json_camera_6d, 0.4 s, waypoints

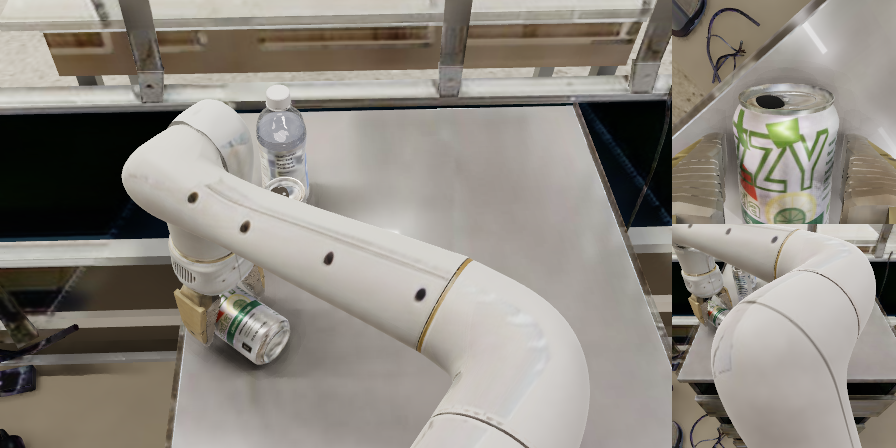R -133 111 870, -1 63 78, 61 -61 50, 78. Camera 771, 0 -63 -78
{"arm": {"position": [-0.133, 0.111, 0.870], "rotation": [-0.791, -0.479, 0.381, 0.612, -0.613, 0.499], "gripper": 0.078}}

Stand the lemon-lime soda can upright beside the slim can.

{"arm": {"position": [-0.133, 0.112, 0.872], "rotation": [-0.787, -0.480, 0.388, 0.617, -0.613, 0.493], "gripper": 0.056}}
